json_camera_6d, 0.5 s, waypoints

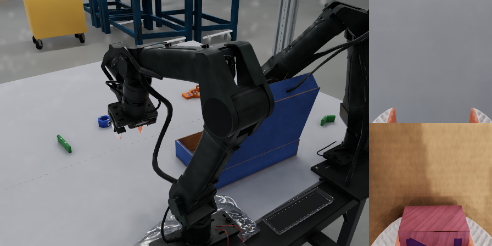R 232 85 1035, 0 86 51, -51 -44 74, 40. L -138 21 850, -22 60 77, 86 -27 44, 53. Camera 625, 0 -86 -51
{"right": {"position": [0.232, 0.085, 1.035], "rotation": [-0.860, 0.266, -0.436, -0.510, -0.441, 0.738], "gripper": 0.040}, "left": {"position": [-0.138, 0.021, 0.850], "rotation": [-0.470, -0.758, 0.451, 0.855, -0.266, 0.444], "gripper": 0.053}}

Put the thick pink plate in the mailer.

{"right": {"position": [0.234, 0.089, 1.037], "rotation": [-0.859, 0.280, -0.430, -0.512, -0.437, 0.739], "gripper": 0.053}, "left": {"position": [-0.128, 0.022, 0.857], "rotation": [-0.479, -0.748, 0.460, 0.853, -0.274, 0.444], "gripper": 0.045}}
